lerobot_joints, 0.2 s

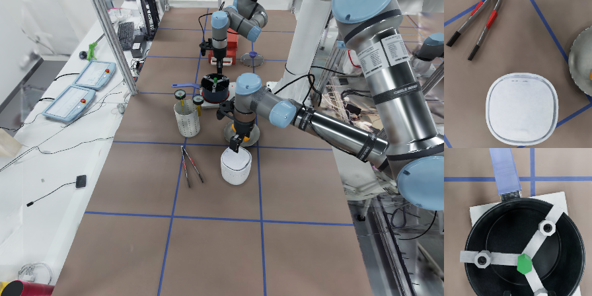R joints 30 -34 92 -108 110 67, 427 12 184, 0 0 -100, 1 -100 0, 40. L joints -61 -67 -135 -96 -129 -7, 313 570 261, 0 0 -100, -52 -85 0, 87. Camera 369 1119 1017, 3 -57 -82, -100 -4 0
{"right_j1.pos": 30.1, "right_j2.pos": -34.4, "right_j3.pos": 92.5, "right_j4.pos": -107.6, "right_j5.pos": 110.0, "right_j6.pos": 67.0, "right_grip.pos": 46, "left_j1.pos": -61.4, "left_j2.pos": -66.5, "left_j3.pos": -135.1, "left_j4.pos": -95.6, "left_j5.pos": -128.8, "left_j6.pos": -6.9, "left_grip.pos": 99}

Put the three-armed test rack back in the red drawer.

{"right_j1.pos": 29.9, "right_j2.pos": -34.3, "right_j3.pos": 92.2, "right_j4.pos": -107.2, "right_j5.pos": 109.8, "right_j6.pos": 67.4, "right_grip.pos": 46, "left_j1.pos": -61.4, "left_j2.pos": -66.5, "left_j3.pos": -135.1, "left_j4.pos": -95.6, "left_j5.pos": -128.8, "left_j6.pos": -6.9, "left_grip.pos": 99}
